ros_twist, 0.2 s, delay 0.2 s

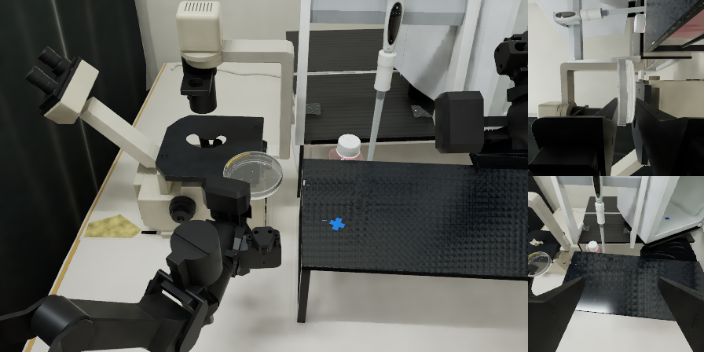R 355 -286 396, 75 0 -66, 0 -100 1, 86. L 445 12 203, 95 -31 3, 3 -1 -100, 14. Camera -113 -5 769, 72 -2 -69, -2 -100 0

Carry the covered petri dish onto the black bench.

right_twist: {linear: {x: 0.000, y: 0.000, z: 0.000}, angular: {x: 0.00, y: 0.00, z: 0.00}}
right_gripper: {position: 0.086}
left_twist: {linear: {x: -0.238, y: -0.162, z: -0.023}, angular: {x: -0.01, y: -0.01, z: -0.52}}
left_gripper: {position: 0.009}
